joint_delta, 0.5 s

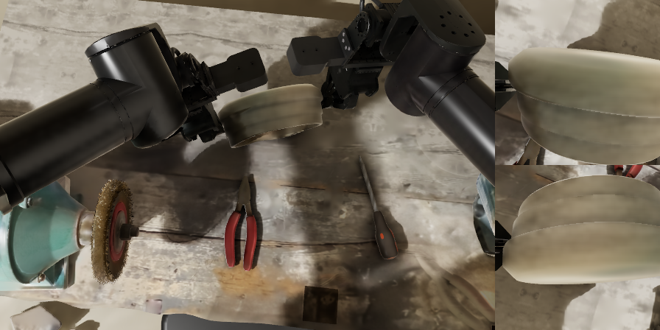R joints -83 -24 94 -55 -19 16 78, 580 -129 98, -11 26 -96, 98 21 -6, 0. L joints 80 159 65 -78 70 51 -37, 532 72 96, 2 -26 -97, -96 -27 6, 0. Camera 232 20 883, 29 -1 -96, -2 -100 0

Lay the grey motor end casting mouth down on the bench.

R497417485345507528404500 L486478530413517516628500
